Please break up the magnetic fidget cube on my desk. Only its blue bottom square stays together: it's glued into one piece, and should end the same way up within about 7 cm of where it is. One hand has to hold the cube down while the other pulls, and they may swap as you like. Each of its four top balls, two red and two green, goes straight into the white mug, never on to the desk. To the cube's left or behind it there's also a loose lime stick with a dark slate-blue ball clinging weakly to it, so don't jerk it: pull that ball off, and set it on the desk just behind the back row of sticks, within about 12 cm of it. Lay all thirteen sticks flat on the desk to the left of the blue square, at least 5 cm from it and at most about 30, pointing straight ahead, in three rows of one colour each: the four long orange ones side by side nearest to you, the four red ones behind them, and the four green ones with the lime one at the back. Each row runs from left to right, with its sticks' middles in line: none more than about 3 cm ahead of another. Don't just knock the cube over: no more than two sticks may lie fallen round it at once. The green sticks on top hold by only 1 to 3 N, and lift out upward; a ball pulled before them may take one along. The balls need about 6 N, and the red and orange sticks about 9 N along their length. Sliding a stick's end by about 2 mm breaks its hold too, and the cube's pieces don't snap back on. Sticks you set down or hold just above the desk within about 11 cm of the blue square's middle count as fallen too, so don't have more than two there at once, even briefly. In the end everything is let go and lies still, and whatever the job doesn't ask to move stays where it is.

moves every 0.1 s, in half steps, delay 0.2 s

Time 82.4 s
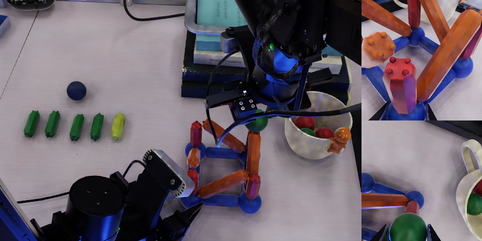C551 R528625353493597524596500528033 L506646334572537559564499423033

R500510498496500500468 L496500504
R500510498496500500468 L498500504
R502510502 L498500504
R501510508 L496500504
R501508510 L496500504
R501508512
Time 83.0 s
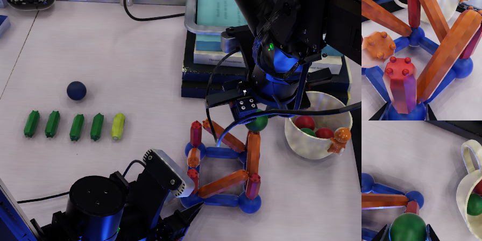C551 R527625353493597523596501528033 L506646334572537559564500423033

R503494508
R505480506
R504462504
R504444504
R525444512504512498490 L504500498
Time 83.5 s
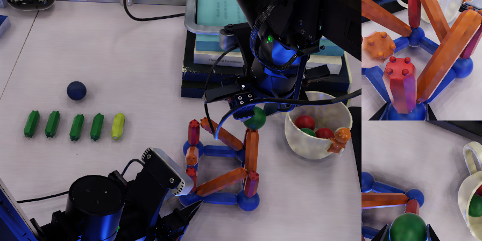C551 R527624354493598520596502528033 L505646335571537560565500424033

R548458522502526498490 L505500493
R571476528500536496490 L503500494
R579482531502540496490 L503500494
R570498518494538499490 L504500496
R557502511492534499490 L502500498
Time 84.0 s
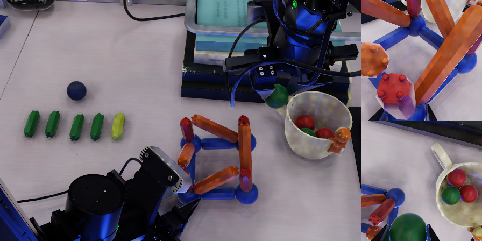C551 R536616358496598520599501512033 L505646335570537561566500425034

R541500506494524499490
R533500505496520498490
R529500505496518500490 L502500498
R529500505496516500490
R524500504496514498490 L502500498
